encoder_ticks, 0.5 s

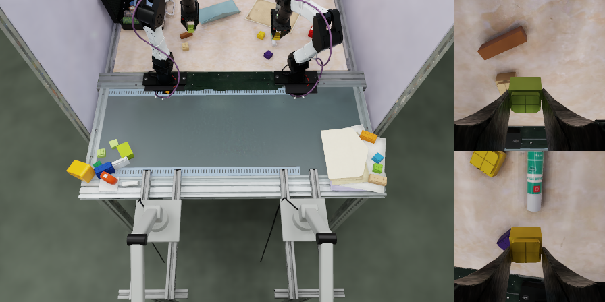R joints 24 61 44 -51 3 21, 183 -217 91, 34 12 -93, 5 -99 -11, 32. L joints -27 86 63 -54 -6 -26, 244 186 86, 23 1 -97, 1 -100 0, 32. Camera -1045 17 1318, 45 0 -89, -1 -100 -1
2324,2745,2547,1465,2077,2292,32,1739,3024,2760,1429,1975,1749,32

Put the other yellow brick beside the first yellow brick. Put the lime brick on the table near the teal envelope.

2576,2916,2532,1683,2157,2311,20,1560,3209,2869,1578,1980,1823,20
